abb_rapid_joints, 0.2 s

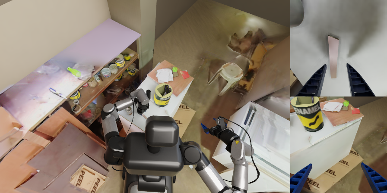R joints 62 -47 -69 -129 57 -58 43, 233 -418 220, 74 30 -60, 38 -93 0, 102. L joints -72 37 -59 -86 78 93 -20, 374 73 19, -8 -2 -100, 76 -65 -5, 42. Camera -125 40 1245, 48 2 -88, 3 -100 0
T_ROB_R: MoveAbsJ [62.0,-47.0,-68.8,-129.5,57.1,-58.3,42.6], vmax, fine, tool0;
T_ROB_R: g_MoveTo 102.2;
T_ROB_L: MoveAbsJ [-71.7,37.5,-59.3,-86.1,77.6,92.9,-20.4], vmax, fine, tool0;
T_ROB_L: g_MoveTo 41.7;

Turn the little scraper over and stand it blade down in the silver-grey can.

T_ROB_L: MoveAbsJ [-75.8,33.8,-67.5,-96.7,69.7,95.4,-34.7], vmax, fine, tool0;
T_ROB_L: g_MoveTo 41.5;
